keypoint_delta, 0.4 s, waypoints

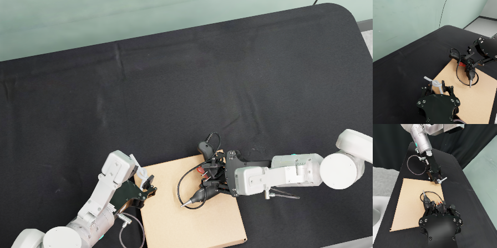R 49 862 247, -86 50 10, -10 -36 93, 26. L -94 895 251, 44 58 69, 84 0 -54, 32. Camera 976, 0 92 38, 100 0 0

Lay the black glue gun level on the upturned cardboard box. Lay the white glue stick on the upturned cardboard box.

R496503476497490503499509453 L511507480484499507540499475
